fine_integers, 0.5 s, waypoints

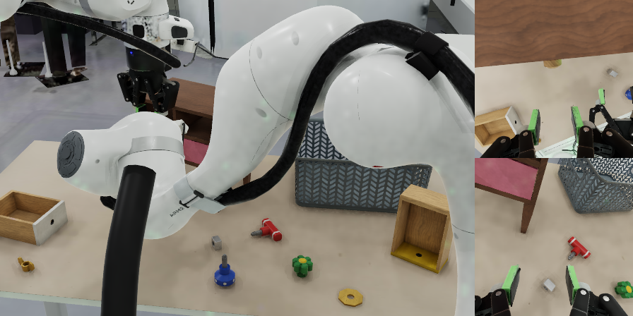R 477 36 110, 71 -39 -59, -29 -92 25, 55. L 566 149 230, -1 0 -100, -42 -91 0, 40. Camera -410 -157 671, 88 12 -46, 13 -99 0
47671,3639,10973,25101,-2229,11736,5520,56615,14947,23025,30681,-6718,-109,3969

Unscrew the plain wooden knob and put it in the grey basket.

55387,12602,13676,21400,-8162,20498,5512,56615,14947,23025,30681,-6718,-109,4041
